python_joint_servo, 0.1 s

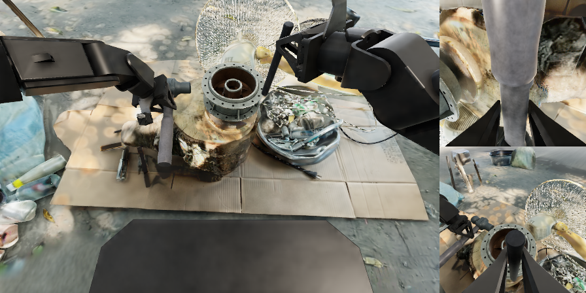R joints -45 44 56 -126 -55 -33 38, 565 -96 538, 77 55 -33, 57 -82 -3, 16. L joints 77 -39 -107 81 -49 -25 36, 608 177 310, 11 -40 -91, -5 91 -41, 32. Torso joints 328. Base. Camera 219 23 760, 50 0 -87, 0 -100 0
right.servo_j([-0.794, 0.767, 0.982, -2.194, -0.963, -0.569, 0.667])
right.gripper.move(0.016)
left.servo_j([1.338, -0.674, -1.865, 1.408, -0.863, -0.445, 0.636])
left.gripper.move(0.032)
torso.move(0.328)
base.move(0.000, 0.000, 0.000)

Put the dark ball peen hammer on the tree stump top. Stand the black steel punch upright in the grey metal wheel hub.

right.gripper.move(0.000)
left.gripper.move(0.000)
base.move(0.009, 0.002, -0.008)
